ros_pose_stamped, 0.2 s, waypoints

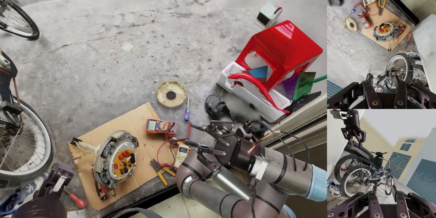R 430 -63 653, 63 78 -4, 69 -53 49, 41. L 393 270 719, 62 26 -74, -64 72 -27, 57. Camera 302 50 1138, 41 -11 -91, -26 -97 0
right_pose: {position: {x: 0.4304, y: -0.0626, z: 0.6527}, orientation: {x: -0.550, y: -0.464, z: -0.682, w: 0.133}}
right_gripper: {position: 0.0408}
left_pose: {position: {x: 0.3934, y: 0.2696, z: 0.7187}, orientation: {x: -0.376, y: 0.854, z: -0.003, w: 0.359}}
left_gripper: {position: 0.0567}

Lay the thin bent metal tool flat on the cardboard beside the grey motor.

right_pose: {position: {x: 0.4453, y: -0.0557, z: 0.6596}, orientation: {x: -0.546, y: -0.465, z: -0.682, w: 0.143}}
right_gripper: {position: 0.0412}
left_pose: {position: {x: 0.3935, y: 0.2697, z: 0.7187}, orientation: {x: -0.376, y: 0.854, z: -0.003, w: 0.359}}
left_gripper: {position: 0.0569}
